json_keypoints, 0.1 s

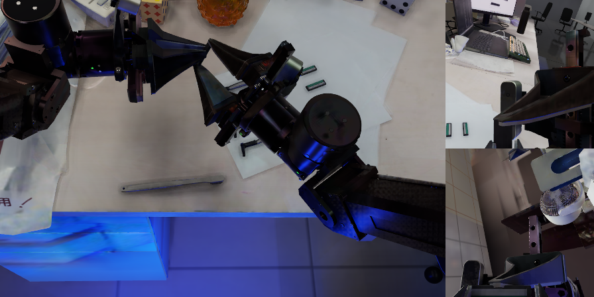R 358 -11 230, 72 68 10, -27 42 -87, 37. L 367 4 231, 10 -99 -2, -96 -10 24, 10. Camera -1 -1 697, 44 -5 -89, -1 -100 5
{"right": {"points": [271.3, -92.8, 217.8, 365.8, -22.7, 255.0, 350.4, 1.0, 205.3]}, "left": {"points": [354.9, 123.2, 234.0, 352.4, 2.4, 235.0, 381.0, 5.3, 227.8]}}

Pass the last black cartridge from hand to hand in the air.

{"right": {"points": [271.5, -92.6, 217.3, 360.8, -14.8, 238.6, 355.5, -6.4, 221.2]}, "left": {"points": [355.0, 123.4, 234.0, 357.2, 3.0, 233.8, 376.5, 5.0, 229.0]}}
